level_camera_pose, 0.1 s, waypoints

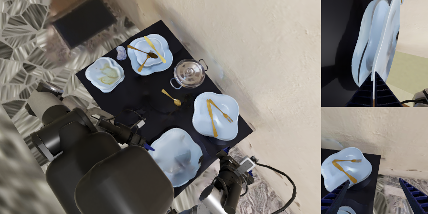R 338 880 9, 54 59 61, 73 4 -68, 103. L -39 1045 43, 82 47 -32, 46 -88 -10, 5. Camera 1098, 0 97 25, 100 0 0
R584720252554559561573504432103 L490761261582547468546412490005

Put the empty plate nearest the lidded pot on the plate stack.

L491764260582546468546412490000
